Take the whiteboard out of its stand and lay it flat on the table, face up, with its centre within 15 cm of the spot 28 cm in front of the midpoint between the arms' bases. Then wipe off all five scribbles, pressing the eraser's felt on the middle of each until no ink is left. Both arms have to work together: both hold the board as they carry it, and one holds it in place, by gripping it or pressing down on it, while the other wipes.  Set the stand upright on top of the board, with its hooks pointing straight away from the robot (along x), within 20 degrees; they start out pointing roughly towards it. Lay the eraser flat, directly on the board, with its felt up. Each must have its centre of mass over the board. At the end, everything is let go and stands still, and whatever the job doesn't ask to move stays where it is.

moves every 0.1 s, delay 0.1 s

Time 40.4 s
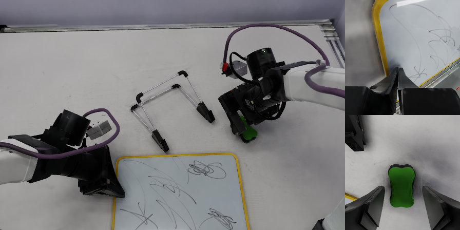C555 R546673361479591535585499553058 L470678316558580516581441502000

R500504496 L496510498499498502500
R500504495 L494510497498498503500
R500504495 L494510497498498504500
R500504495 L493510497498498505500
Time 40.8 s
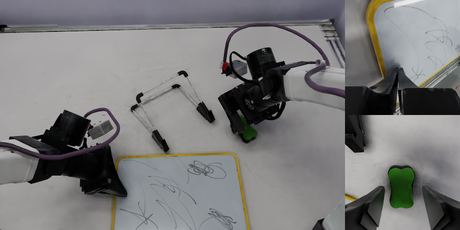C555 R546673361479591536585499553058 L471678317560579516580439500000

R500504495 L493510497498498505500
R500504495 L493509497497498504500
R500504496 L493509497497498504500
R500503497 L493509496497498504500
L493509496498498505500
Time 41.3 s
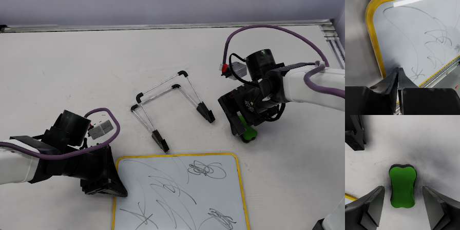C555 R546674360479591535584499554058 L472678317560578516579439500000

L493509496498498505500
L493509496498498505500
L492509497498498505500
R501500500500500500460 L492509497498498505500
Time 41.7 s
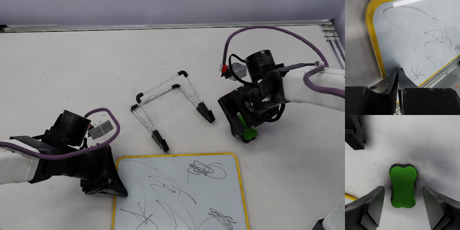C555 R546674360479592534584499554058 L472678317560578516579439501000

R501500500500500500460 L492509497498498505500
R501500500500500500460 L493509496498498505500
R501500500500500500471 L492509496498498505500
R501500500500500500471 L492509496498498505500
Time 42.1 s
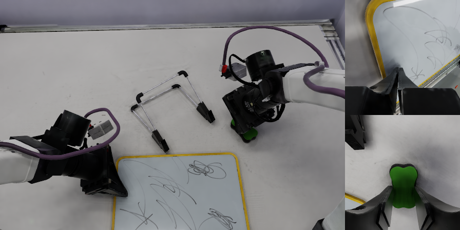C555 R546674360479592534584499554030 L472678317560578516579439501000

R501500500500500500471 L492509497498498505500
L492509496498498505500
L492509496498498505500
L492509496498498505500
L492509497498498505500
L492509496498498505500
L492509496498499505500
L492509496498499505500
L492509497498498505500
L492509496498499505500
L493509496498499505500
L493509496498499505500
L492509496498499505500
L492509497498498505500
R495487495 L492509497498499505500
R490475490 L493510496498499505500
R481476479500499500490 L493510496498499505500
R473477471500499500490 L493511496498499505500
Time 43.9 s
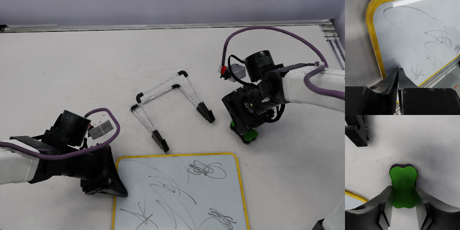C555 R545673358479592533583500555029 L472678317560578516579439501000

R470484468501500500490 L492511497498498505500
R473494463499502499490 L492511496498498505500
R477500462498503499490 L491511496498498505500
R477500464499504499490 L491511496498499505500
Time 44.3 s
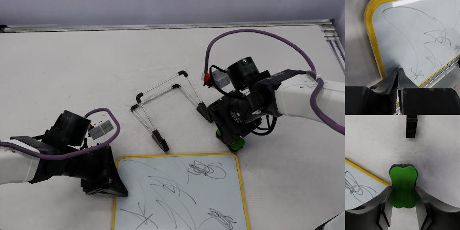C555 R534669348475591532579500561029 L472678317561578516579438501000

R485498476500505499490 L491511496498499506500
R484499478501507499490 L491511495498499506500
R482502477502508499490 L491511495498499506500
R478505471502508499490 L491511496498499506500
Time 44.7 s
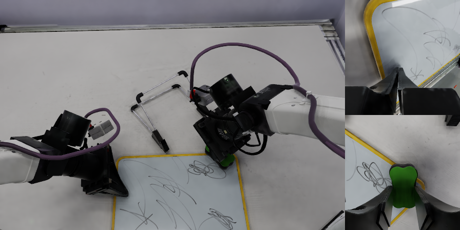C555 R527671338475592530578501562029 L472678317561578516578438501000

R481502479502507500490 L491511496498499506500
R487502491503507501490 L491511496498499506500
R492503499504506502490 L491511496498499506500
R495509501504504501490 L491511496498499506500
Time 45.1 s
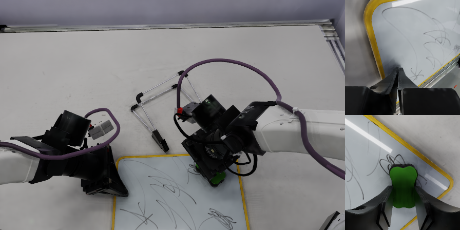C555 R521673329476593529578501562029 L472678317561578516578438501000

R496513500503503500490 L491511496498499506500
R495510499502502500490 L491511496498499506500
R493509498501501501490 L491511496498499506500
R489508498501500501490 L491511496498499506500
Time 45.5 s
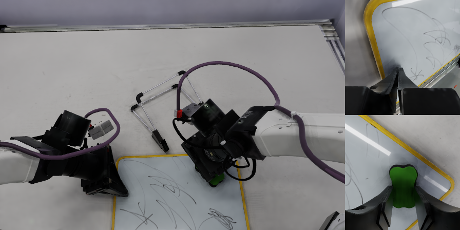C555 R521674329477592532579499562029 L472678317561578516578438501000

R487508498 L491511496498499506500
R482503499500499501490 L491511496498499506500
R478498499499498502490 L491511496498499506500
R464493500498495502490 L491511496498499506500
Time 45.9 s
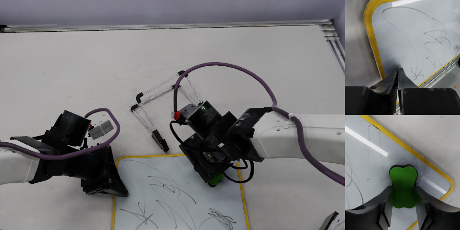C555 R520674329477592533578496563029 L472678317561578516578438501000

R456489500498494502490 L491511496498499506500
R450485500498493502490 L491511496498499506500
R462486499499495502490 L491511496498499506500
R465491500499496501490 L491511496498499506500
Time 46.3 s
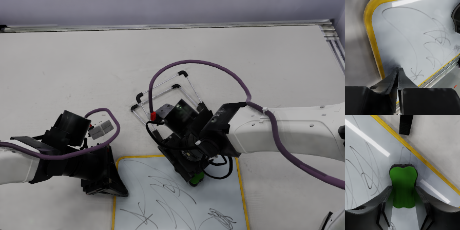C555 R507672329473591530571498570029 L472678317561578516578438501000

R464496501499497500490 L491511496498499506500
R455500502499496500490 L491511496498499506500
R462499501499497500490 L491511496498499506500
R473501501500498501490 L491511496498499506500
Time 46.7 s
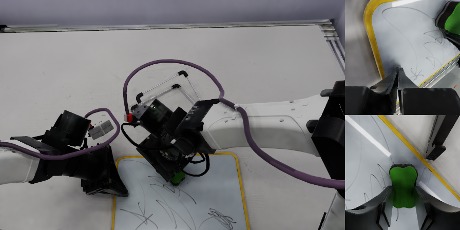C555 R496673329471592527566499575029 L472678317561578516578438501000

R483503502 L491511496498499506500
R487507502 L491511496498499506500
R487510503 L491511496498499506500
R486509501500501501490 L491511496498499506500
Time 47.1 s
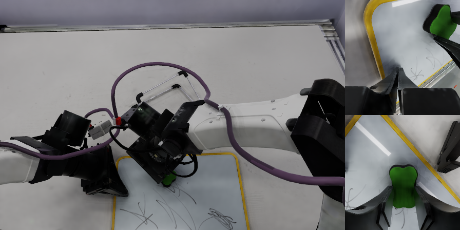C555 R492674329471592526565499576029 L472678317561578516578438501000

R485509500500500501490 L491511496498499506500
R485508497 L491511496498499506500
R487508493500499501490 L491511496498499506500
R488503488500498501490 L491511496498499506500
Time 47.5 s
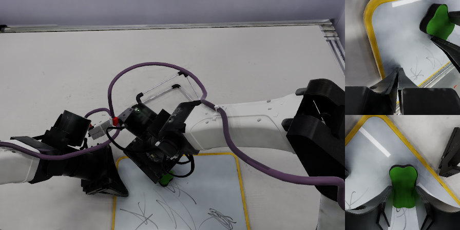C555 R490674329471592527564498577029 L472678317561578516578438501000

R487498483499496501490 L491511496498499506500
R486493471499493500490 L491511496498499506500
R487488462499491500490 L491511496498499506500
R488484458499490500490 L491511496498499506500
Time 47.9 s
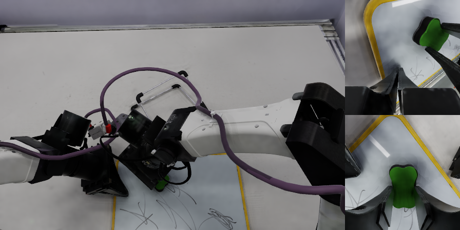C555 R487674324468591526560498580029 L472678317561578516578438501000

R490487456499490500490 L491511496498499506500
R493491460499491500490 L491511496498499506500
R495495467499493500490 L491511496498499506500
R496497473499495500490 L491511496498499506500
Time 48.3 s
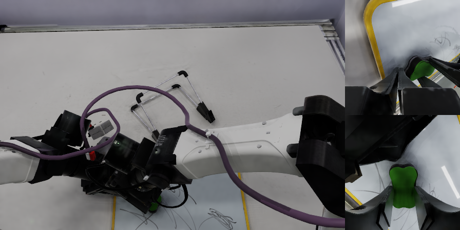C555 R483673311465592520548499588029 L472678317561578516578438501000

R497495480500497501490 L491511496498499506500
R498497485500498501490 L491511496498499506500
R498499489 L491511496498499506500
R497500491500500502490 L491511496498499506500
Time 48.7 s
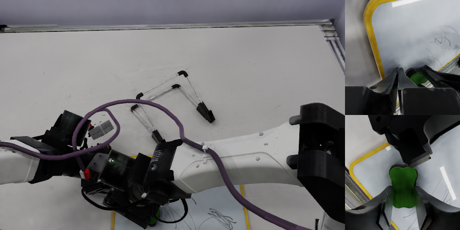C555 R482674305465592517542499591029 L472678317561578516578438501000

R497500493 L491511496498499506500
R498502494 L491511496498499506500
R499504495 L491511496498499506500
R498507495500501501490 L491511496498499506500
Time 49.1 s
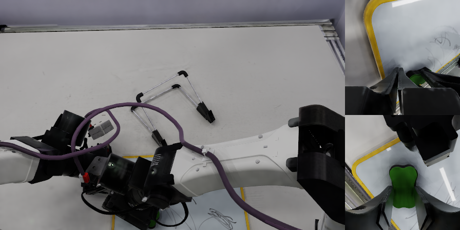C555 R482674304464592517541499591029 L472678317561578516578438501000

R498509494 L491511496498499506500
R499509494 L491511496498499506500
R499509495 L491511496498499506500
R499508495 L491511496498499506500
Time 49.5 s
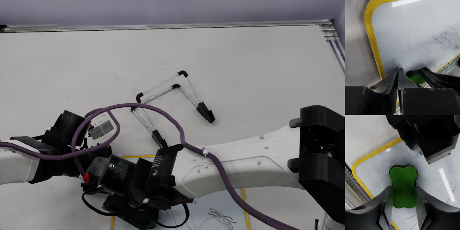C555 R481674303464592518541498591029 L472678317561578516578438501000

R499509495 L491511496498499506500
R499508495 L491511496498499506500
R499509495 L491511496498499506500
R499508495 L491511496498499506500
R499509495 L491511496498499506500
R499509495 L491511496498499506500
R499508495 L491511496498499506500
R499508495 L491511496498499506500
R499509495 L491511496498499506500
R499508495 L491511496498499506500
R499509494 L491511496498499506500
R500509492499500500490 L491511496498499506500
R503509493 L491511496498499506500
R507508494499501500490 L491511496498499506500
R512504496499502499490 L491511496498499506500
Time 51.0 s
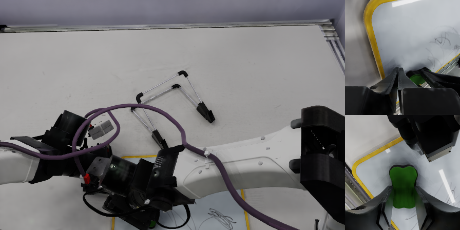C555 R481674303463591518541498591029 L472678317561578516578438501000

R517499498499503498490 L491511496498499506500
R529493502498506497490 L491511496498499506500
R542487506498508496490 L491511496498499506500
R540486506498508496490 L491511496498499506500
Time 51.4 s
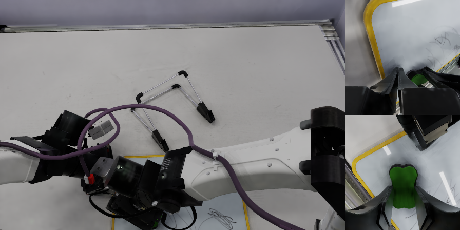C555 R486673303462591518542499591029 L472678317561578516578438501000

R543491510499510497490 L491511496498499506500
R541498512499511499490 L491511496498499506500
R537502510499510499490 L491511496498499506500
R526504509500509500490 L491511496498499506500
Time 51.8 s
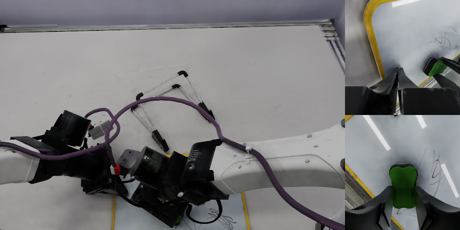C555 R498673306466592519548499588029 L472678317561578516578438501000

R513503508501507502490 L491511496498499506500
R508508505501506502490 L491511496498499506500
R507512505500506502490 L491511496498499506500
R509510506500506501490 L491511496498499506500
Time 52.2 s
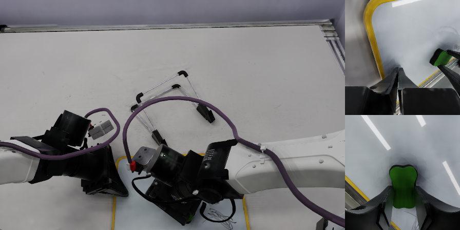C555 R502674307466592521551500586029 L472678317561578516578438501000

R512509506500506499490 L491511496498499506500
R515509504500506498490 L491511496498499506500
R518509502500506497490 L491511496498499506500
R523504500500505496490 L491511496498499506500
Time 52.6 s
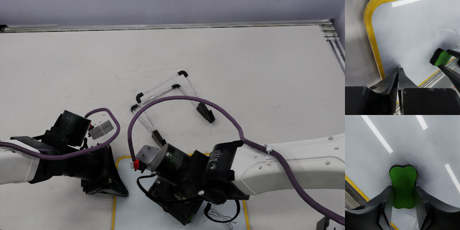C555 R502674307462590521552502586029 L472678317561578516578438501000

R528500498500505495490 L491511496498499506500
R539493493499505494490 L491511496498499506500
R546486488499505494490 L491511496498499506500
R538488491500505494490 L491511496498499506500
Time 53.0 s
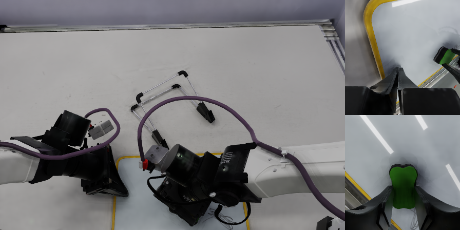C555 R507673306462590521553502585029 L472678317561578516578438501000

R538495490500505496490 L491511496498499506500
R540505490500505496490 L491511496498499506500
R540513490500505495490 L491511496498499506500
R531512494501505497490 L491511496498499506500
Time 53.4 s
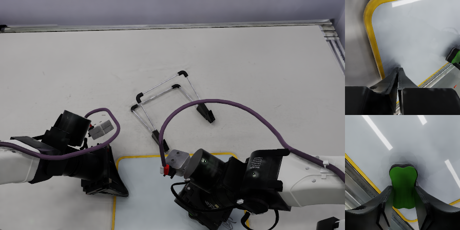C555 R520672301465591521553501585029 L472678317561578516578438501000

R516512499501505498490 L491511496498499506500
R511515502501505499490 L491511496498499506500
R509511503501505499490 L491511496498499506500
R512510502501505498490 L491511496498499506500
